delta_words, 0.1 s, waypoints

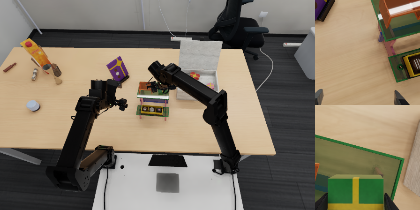R 14 778 577, -6 91 42, 99 -1 17, 54. L -211 714 460, 23 76 61, 93 1 -36, 70. Camera 905, -1 86 51, 100 2 0

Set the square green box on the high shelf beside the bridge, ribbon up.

R right 1 away 2 cw 1 close 10 L right 1 tipaway 0 open 1
